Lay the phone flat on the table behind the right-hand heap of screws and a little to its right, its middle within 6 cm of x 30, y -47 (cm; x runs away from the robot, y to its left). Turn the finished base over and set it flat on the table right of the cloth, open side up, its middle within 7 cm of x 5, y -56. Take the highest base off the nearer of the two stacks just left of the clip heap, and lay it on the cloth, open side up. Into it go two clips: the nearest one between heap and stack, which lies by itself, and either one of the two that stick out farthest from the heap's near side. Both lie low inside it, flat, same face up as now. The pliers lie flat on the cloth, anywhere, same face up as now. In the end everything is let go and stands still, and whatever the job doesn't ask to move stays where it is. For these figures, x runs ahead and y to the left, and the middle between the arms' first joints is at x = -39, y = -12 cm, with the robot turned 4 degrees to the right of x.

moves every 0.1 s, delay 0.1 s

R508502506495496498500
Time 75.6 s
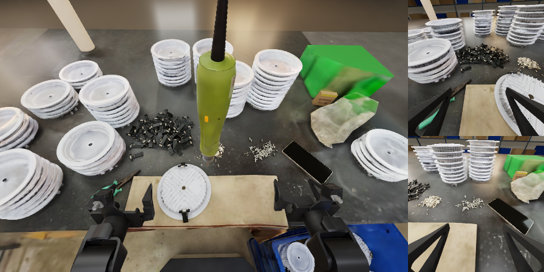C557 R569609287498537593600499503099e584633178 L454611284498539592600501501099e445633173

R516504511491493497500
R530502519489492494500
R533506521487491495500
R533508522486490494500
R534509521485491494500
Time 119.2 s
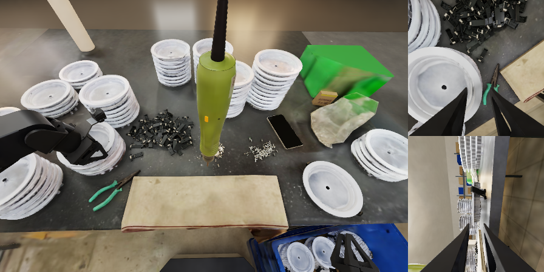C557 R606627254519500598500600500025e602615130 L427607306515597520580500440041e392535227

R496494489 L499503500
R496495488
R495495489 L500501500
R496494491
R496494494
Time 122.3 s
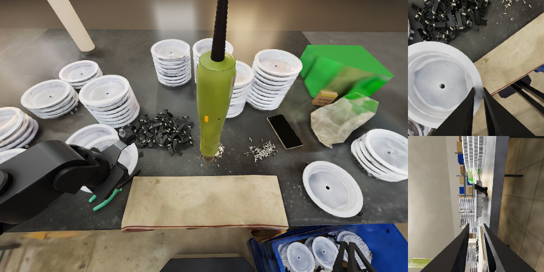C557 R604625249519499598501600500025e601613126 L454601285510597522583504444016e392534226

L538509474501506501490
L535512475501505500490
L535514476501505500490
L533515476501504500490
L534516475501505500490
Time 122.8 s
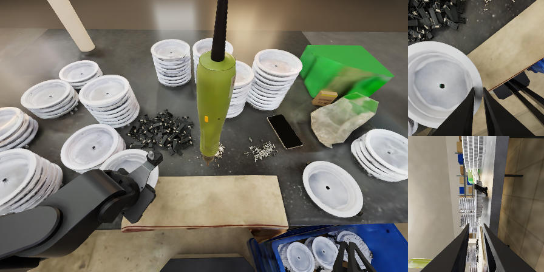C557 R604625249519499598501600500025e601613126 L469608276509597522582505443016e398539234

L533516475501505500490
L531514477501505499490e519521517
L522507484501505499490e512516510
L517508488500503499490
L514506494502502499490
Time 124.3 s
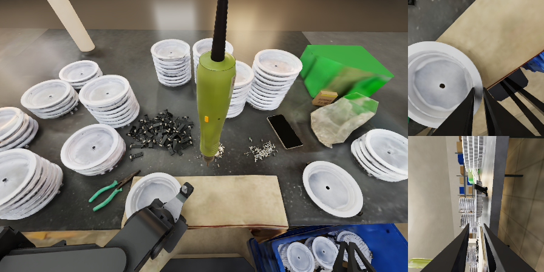C557 R604625249519499598501600500025e601613126 L484625264511597521580504441016e409554244

L503498502
L503498503
L503498502
L503498502
L502498502
L501498502
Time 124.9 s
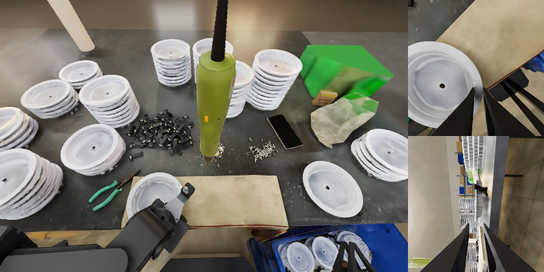C557 R604625249519499598501600500025e601613126 L484625264511597521580504440016e409554244

L501498502
L501498502
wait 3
L499500500500500500519
L499500500500500501519
L499500500500500501517
hold
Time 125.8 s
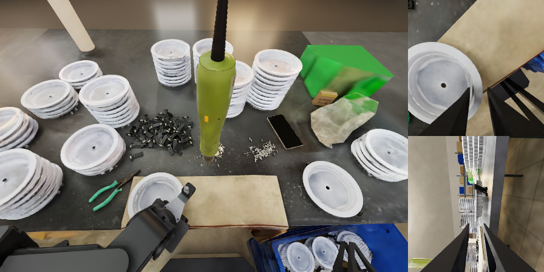C557 R604625249519499598501600500025e601613126 L485625264511597522580505440033e410554244

hold
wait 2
L500490500
L500480501
L493470509500504501500
L486466515498509502500
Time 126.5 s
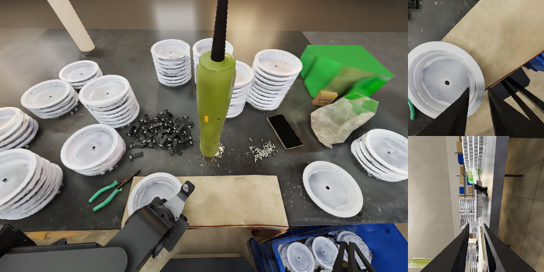C557 R604625249519499598501600500025e601613126 L484622264509598520578505438034e409551244

L472476526497508504500
L465489534497506506500
L468498529497503505500
L470500529497504505500
L468500529496507506500
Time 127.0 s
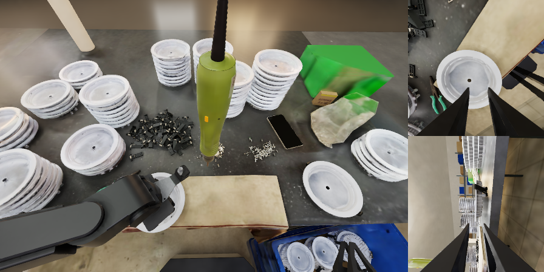C557 R604625249519499598501600500025e601613126 L476614273506599512563506423034e404540241

L469499530497504506500
L470500532497503505500
L471502532496506505500
L471502534496505506500
L477501536497505506500
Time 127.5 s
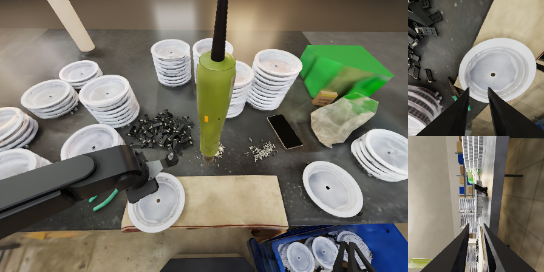C557 R604625249519499598501600500025e601613126 L463616285498600504548504412034e406537241

L480502537497506505500
L478503538497506505500e525492516
L476504539498505505500e527493517
L475502540498504506500
L476504538498504506500
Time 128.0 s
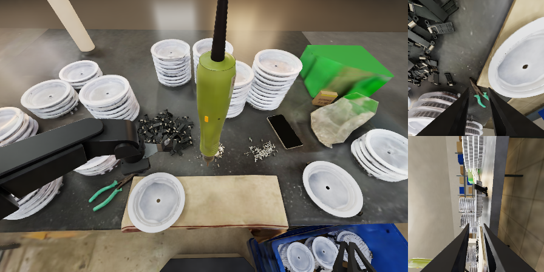C557 R604625249519499598501600500025e601613126 L454618300490599497532501405034e416535248

L483504526499501504500
L485508520500499502500
L486514514498501501500
L485517514498499502500
L488517511498499502500
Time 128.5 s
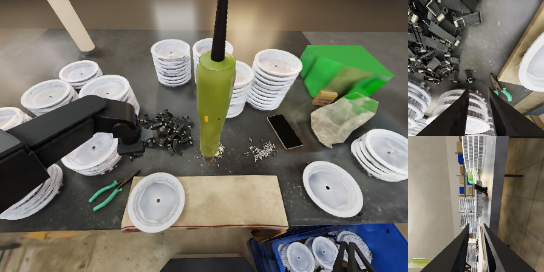C557 R604625249519499598501600500025e601613126 L447618313485599497525501403034e426536254

L489513509
L491511506
L493511503
L493512502
L495513502
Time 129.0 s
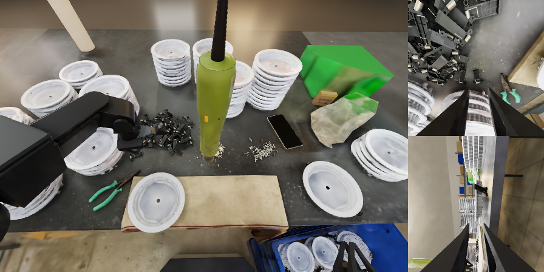C557 R604625249519499598501600500025e601613126 L444621317484599497526501403034e432540257

L495513501
L494512501
L494511500
L496510499
L498508497
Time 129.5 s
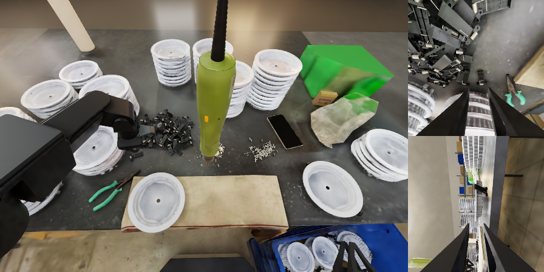C557 R604625249519499598501600500025e601613126 L442623319484599497526501403034e435542258

L499508496
L499508496
L499508496
L499506497
L500503498
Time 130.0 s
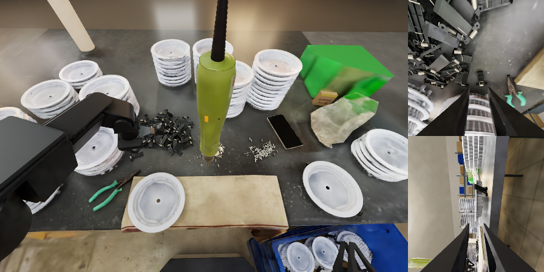C557 R604625249519499598501600500025e601613126 L442625319484599496526500404034e436543258

hold
hold
L501506498
L502512496500501500500
L502517494
L502516494
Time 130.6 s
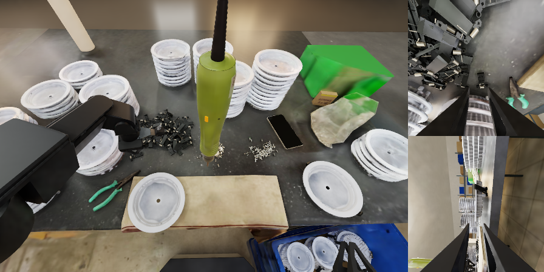C557 R604625249519499598501600501025e601613126 L442627319483599497527501404034e436544258

L502513495
L502510497
L502508499
L502506499
L501506500
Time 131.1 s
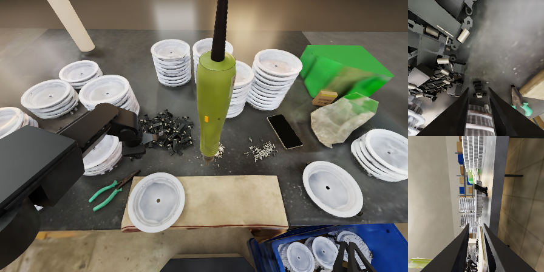C557 R604625249519499598501600501025e601613126 L443633317484599496525500403034e436547258

L499506500
L498505500
L498504500
L498501501
L498501502
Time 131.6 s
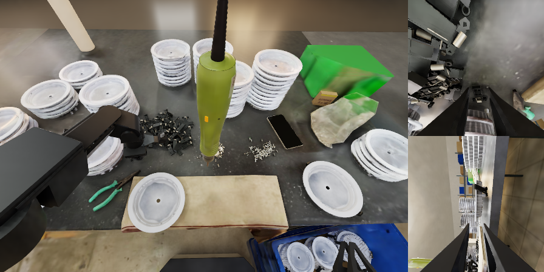C557 R604625249519499598501600501025e601613126 L443635317484599496525500403034e437548259

L498501501
L498501501
hold
hold
L499500500500500500467
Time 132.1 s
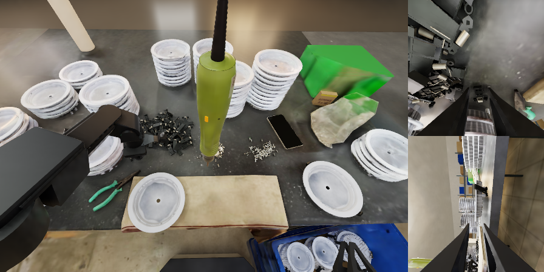C557 R604625249519499598501600501025e601613126 L442635318484599496525500403034e438549259

L499501499500500500467
L499501500500500501481
L500500499499500500488
L500501499500500500488
L500501500500500500488
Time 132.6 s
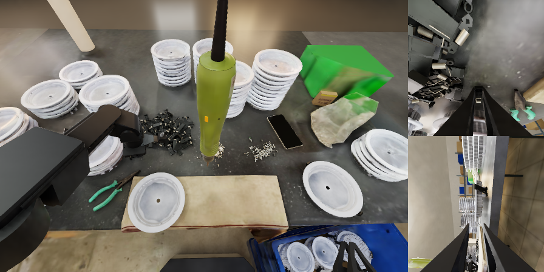C557 R604625249519499598501600501025e601613126 L442635318484599496525500403013e438549259

hold
hold
hold
hold
L501491498
L502482496
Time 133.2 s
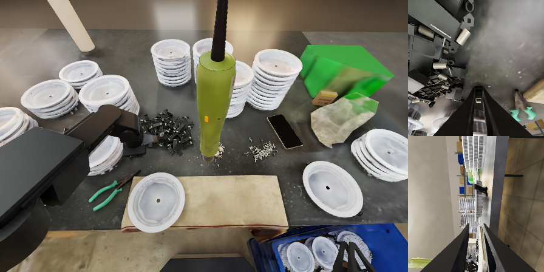C557 R604625249519499598501600501025e601613126 L442634318483598496526500403013e437548258

L509465492501499498490
L509450491502498498490
L516452485503494497490
L525466478503489497490
L521485477500495497490
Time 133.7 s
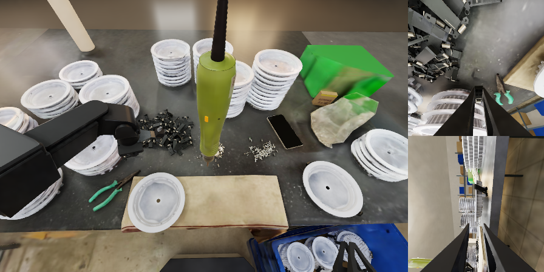C557 R604625249519499598501600501025e601613126 L444622312481598494538501408013e426540254

L521491475500494497490
L520492474501486498490
L523491466500486497490
L526489467501486497490e488484492
L527487468501487497490e492482493
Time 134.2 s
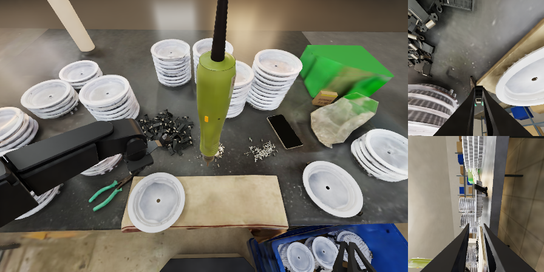C557 R604625249519499598501600501025e601613126 L453623298484598488560500420013e418537250

L522486468501488499490
L521491468500486498490
L519493470500488498490
L516493478501493498490
L511500486500497497490
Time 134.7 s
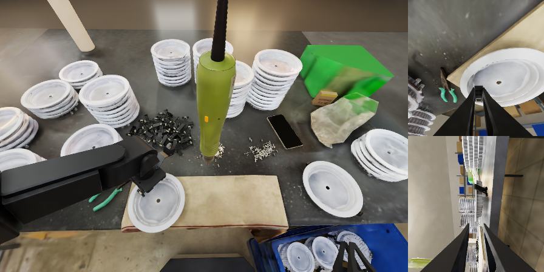C557 R604625249519499598501600501025e601613126 L462622284487598485579502439013e416535249

L506505493500497498490e501499500
L503508495500497498490e502501501
L502508494500499500490
L505503495
L506503495
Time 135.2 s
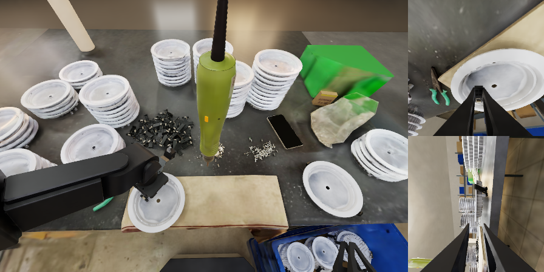C557 R604625249519499598501600501025e601613126 L464625283489598486582501443013e417535249

L505504496
L504506497
L504507497
L503506499
L502502500
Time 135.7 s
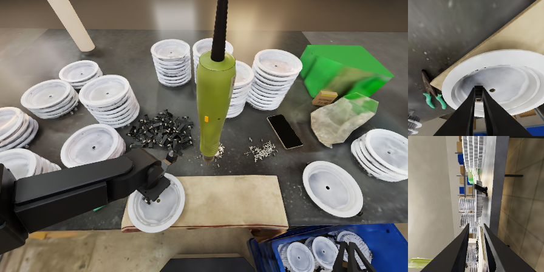C557 R604625249519499598501600501025e601613126 L465628281489598486582500442013e417537250

L502499501
L502499501
L502499501
L502498501
L502498501
L502498501
L501498501
L501498501
hold
L500498501
L500498501
L500499501
hold
L500499501500500500514
L500499501500499500511
L500500500500499500510
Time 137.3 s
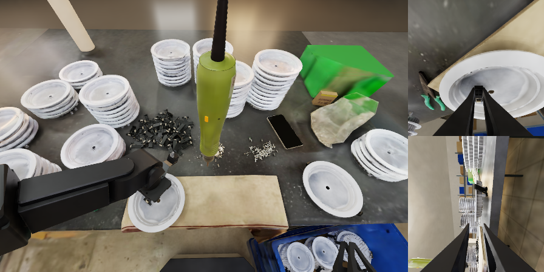C557 R604625249519499598501600501025e601613126 L465629281489598486581500442018e418538250

hold
hold
hold
L500490500
L500480500
L501472506502495498500
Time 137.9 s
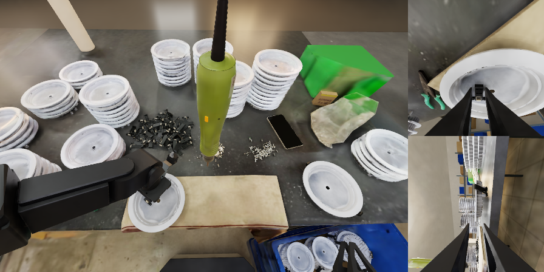C557 R604625249519499598501600501025e601613126 L465628280489598485582500443023e417537250

L504466511504491497500
L502477513504487496500
L502489514505484496500
L501497515505482496500
L501500516504482496500
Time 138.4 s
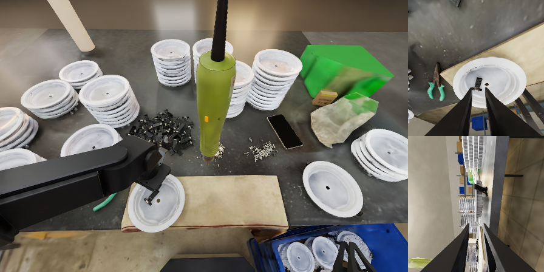C557 R604625249519499598501600501025e601613126 L468618286496599490592500460023e417533249

L501504516503482496500
L500506515503481496500
L503505516503482496505
L505504516503482496505
L505505516503482496500
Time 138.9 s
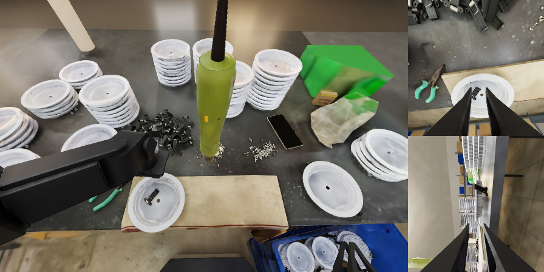C557 R604625249519499598501600501025e601613126 L468618294504600498600496491026e416537249

L505505516503482495500
L504505516503482496500
L504505516504482496500
L505505516503482495500e502528501
L505506515503482495500e503531500
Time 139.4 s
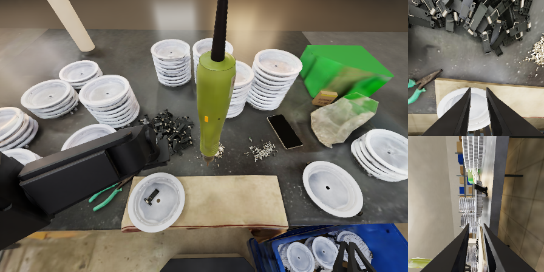C557 R604625249519499598501600501025e601613126 L470618303509599509597490522027e418544250

L505509518503482495500
L507509518502483495500
L505511520502485496505
L504514517500489497505
L502515513499492498500
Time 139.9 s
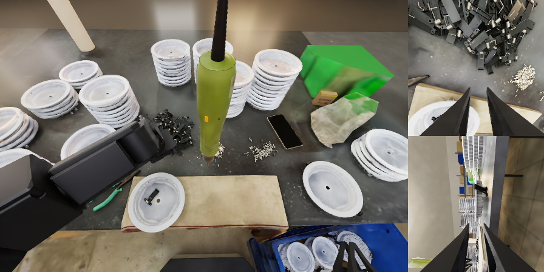C557 R604625249519499598501600501025e601613126 L473620313511598519587481545030e422556251

L501512512500493498500e510517502
L499510508500495499500e507515500
L500512504498497499500
L500511504
L498510506
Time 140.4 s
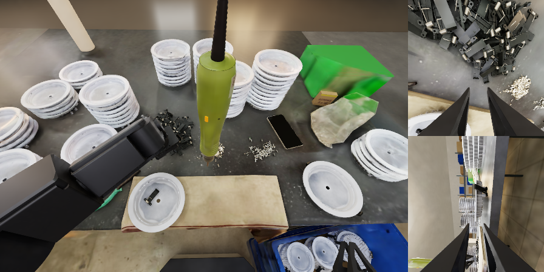C557 R604625249519499598501600501025e601613126 L475623317513597520583478551032e426560253

L497510505
L496510505
L497509504
L497508502
L497506500
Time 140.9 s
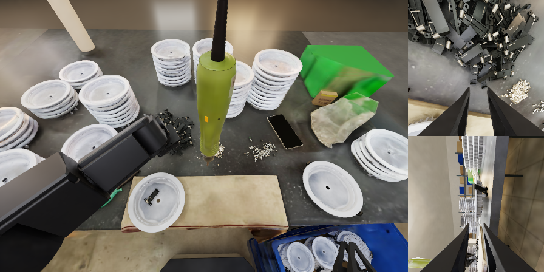C557 R604625249519499598501600501025e601613126 L475625320513597520583478552032e428561254

L497505499
L497505499
L497505499
L497505499
L498505499
L499504499
L500503499
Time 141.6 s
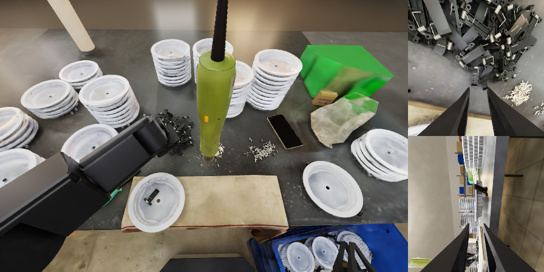C557 R604625249519499598501600501025e601613126 L474626320512597520583479552032e429561254

L500501500
hold
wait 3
L500506498501502500500
L501510496501505500500
L500513492499506500500
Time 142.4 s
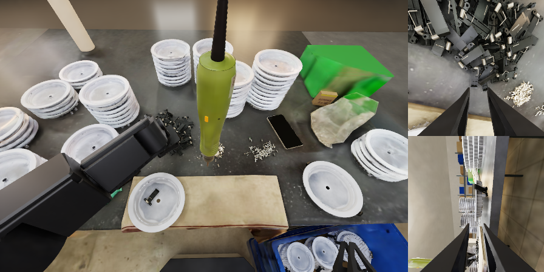C557 R604625249519499598501600501025e601613126 L475628320512597520584479551032e429562254

L498510493499505500500
L496506497
L494506499
L495505499
L495505499
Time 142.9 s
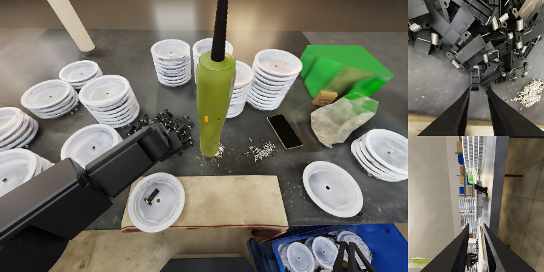C557 R604625249519499598501600501025e601613126 L476632318514597518586479546032e429564253

L495504500
L495504499
L495504500
L495502500
L495503500
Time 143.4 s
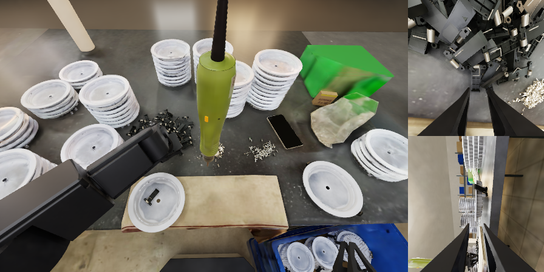C557 R604625249519499598501600501025e601613126 L476634318514597519587479545032e429565253

L495502500
L495502500
L494503500
L494503500
L495503500
L495502500
L495502500
L495503499
L495502499500499501468
L495502500500499501468
L497502499500500500482
L497501499500500500487
L497501499499499500487
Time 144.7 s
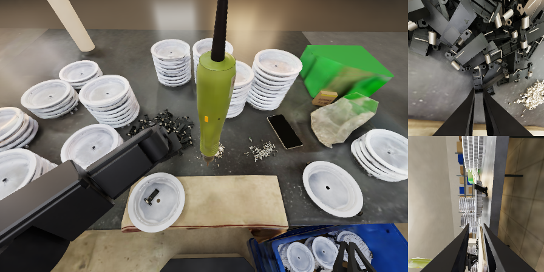C557 R604625249519499598501600501025e601613126 L476634319514597520587479545014e429565253

L499501499499500500487
hold
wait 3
L499495496
L499489492
L500474487
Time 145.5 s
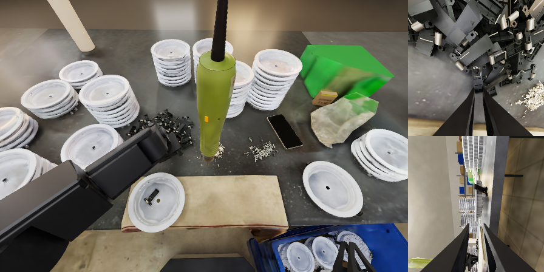C557 R604625249519499598501600501025e601613126 L474634318512597519586480547014e427564252

L506459486502502498490
L512455479503511499490
L513452476505518500490
L508465472505521503490
L507481469503522504490
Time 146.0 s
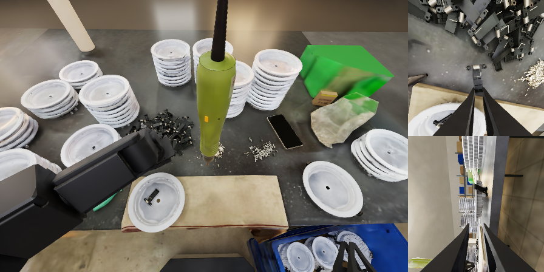C557 R604625249519499598501600501025e601613126 L472624306512598515591483539014e419559249

L507488468502523504490
L506486469503522504490
L505484470504522504490e486485493
L506486468503522504490e488486493
L508488466501522503490
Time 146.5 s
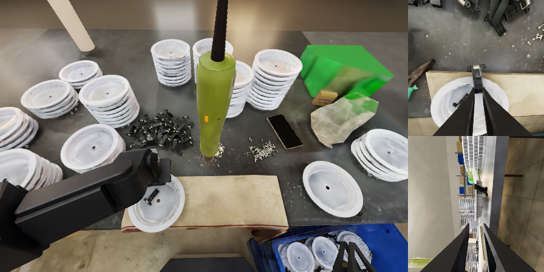C557 R604625249519499598501600501025e601613126 L472623290508599511599491506014e411552245

L506487467502523504490
L504485470503522503490
L504487470502520503490
L504489480502514502490
L506495487503511501490
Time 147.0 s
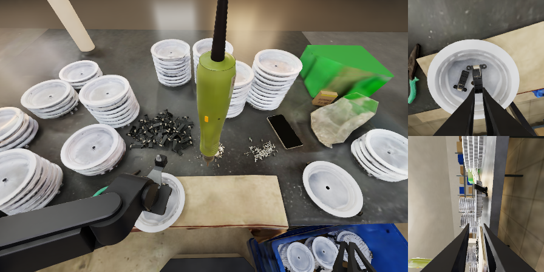C557 R604625249519499598501600501025e601613126 L472623274504600508597498475014e407547243

L505499492503509501490
L504502490501508500490e498503499
L504501492502507500490e498504498
L504500492501504499490
L506500494500503499490
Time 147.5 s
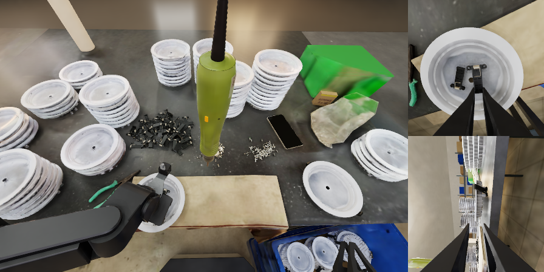C557 R604625249519499598501600501025e601613126 L472626271503599510594501465014e407548242

L506501497
L505503498
L505504498
L505504499
L505502501
